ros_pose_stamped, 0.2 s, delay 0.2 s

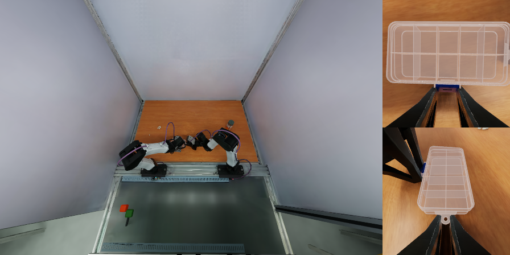R 222 46 13, 16 84 -51, 98 -20 -1, 9. L 192 134 26, 40 -5 -91, -18 -98 -2, 23. Camera -162 6 967, 50 0 -86, 0 -100 0
right_pose: {position: {x: 0.2220, y: 0.0462, z: 0.0128}, orientation: {x: -0.674, y: -0.548, z: -0.378, w: 0.318}}
right_gripper: {position: 0.0090}
left_pose: {position: {x: 0.1915, y: 0.1339, z: 0.0256}, orientation: {x: 0.974, y: -0.089, z: 0.207, w: 0.007}}
left_gripper: {position: 0.0231}

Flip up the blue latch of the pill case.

right_pose: {position: {x: 0.2207, y: 0.0469, z: 0.0128}, orientation: {x: -0.673, y: -0.550, z: -0.377, w: 0.320}}
right_gripper: {position: 0.0000}
left_pose: {position: {x: 0.1870, y: 0.1338, z: 0.0231}, orientation: {x: 0.996, y: -0.090, z: 0.010, w: -0.003}}
left_gripper: {position: 0.0174}
